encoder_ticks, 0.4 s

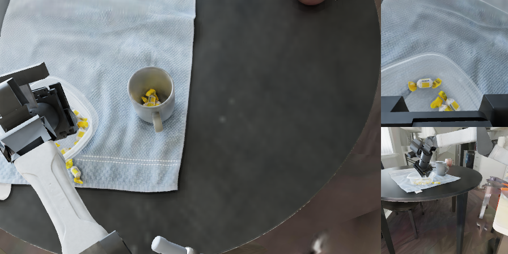R joints 18 158 149 -46 25 10, 601 130 25, 62 -24 -74, -7 -97 25, 34. Camera 162 -10 1003, 35 -9 -93, -26 -97 0
2256,3841,3742,1520,2331,2156,34

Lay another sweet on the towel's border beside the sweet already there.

2249,3845,3740,1535,2314,2146,35
